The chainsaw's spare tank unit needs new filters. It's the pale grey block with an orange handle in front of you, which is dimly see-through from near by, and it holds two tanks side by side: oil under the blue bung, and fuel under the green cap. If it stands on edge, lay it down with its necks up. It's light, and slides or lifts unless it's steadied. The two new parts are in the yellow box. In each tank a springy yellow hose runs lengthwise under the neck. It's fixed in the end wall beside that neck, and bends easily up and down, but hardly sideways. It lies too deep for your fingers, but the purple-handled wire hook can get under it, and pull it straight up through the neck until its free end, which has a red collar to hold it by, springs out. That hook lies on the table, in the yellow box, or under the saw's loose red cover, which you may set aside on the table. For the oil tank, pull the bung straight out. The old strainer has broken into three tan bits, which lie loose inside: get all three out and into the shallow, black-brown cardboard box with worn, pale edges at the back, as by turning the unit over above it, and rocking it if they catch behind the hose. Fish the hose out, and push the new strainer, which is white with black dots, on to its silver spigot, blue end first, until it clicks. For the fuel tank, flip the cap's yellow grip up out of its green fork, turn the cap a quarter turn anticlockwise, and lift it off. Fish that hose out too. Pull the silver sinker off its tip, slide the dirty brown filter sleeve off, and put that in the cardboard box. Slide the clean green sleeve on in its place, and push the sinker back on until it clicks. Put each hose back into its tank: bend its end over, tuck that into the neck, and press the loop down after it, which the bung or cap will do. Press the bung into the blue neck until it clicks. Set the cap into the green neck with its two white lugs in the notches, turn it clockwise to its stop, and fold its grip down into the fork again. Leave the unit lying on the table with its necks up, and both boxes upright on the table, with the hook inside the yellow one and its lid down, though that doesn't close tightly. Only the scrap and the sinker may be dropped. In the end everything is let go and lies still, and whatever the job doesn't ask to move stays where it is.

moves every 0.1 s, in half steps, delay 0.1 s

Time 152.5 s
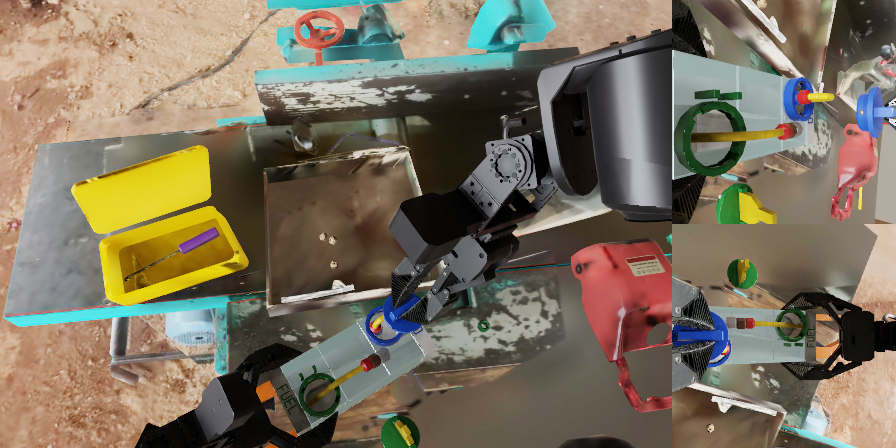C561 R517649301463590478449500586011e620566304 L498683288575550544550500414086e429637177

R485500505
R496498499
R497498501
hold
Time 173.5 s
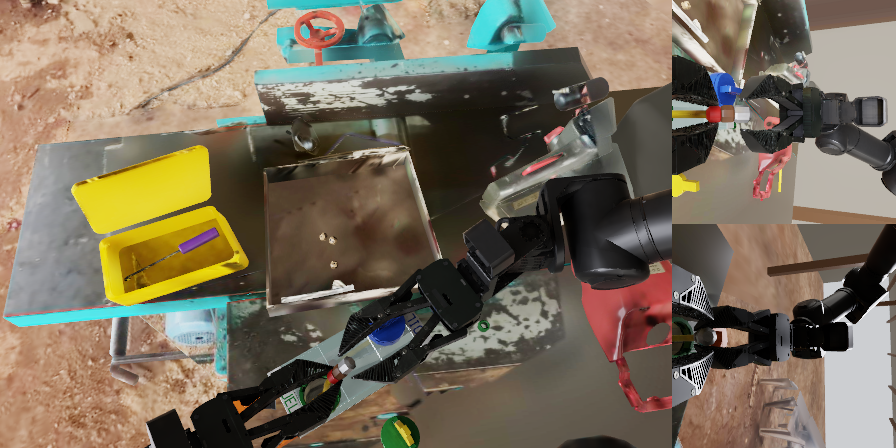C561 R501652284416522450449501586029e620587304 L500659284585518549550500413015e408611183

R497498503
hold
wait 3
R500500500499500502471
R500500500499500502471
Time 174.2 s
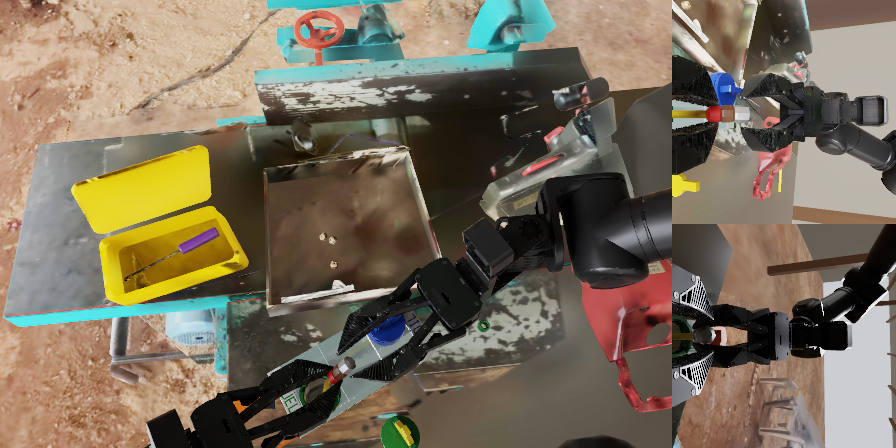C561 R501652285416522450449501586025e620587304 L500659284585518549550500413015e408611183

R500500500500500500480
R500500500500500500484
R500500500500500500484
R500500500500500500484
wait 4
R504496501
R505492504
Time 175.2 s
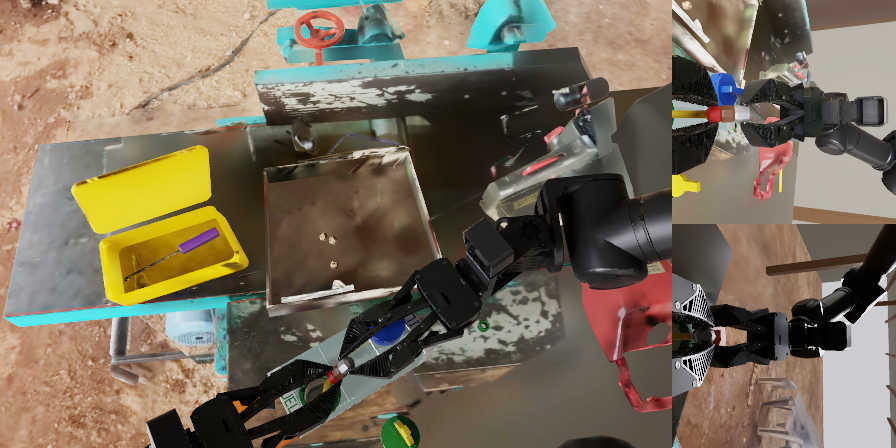C561 R501652285416522450449501586017e620587304 L500659284585518549550500413015e408611183

R510488506
R512484509
R518478516 L496504500
R522474520 L493508502
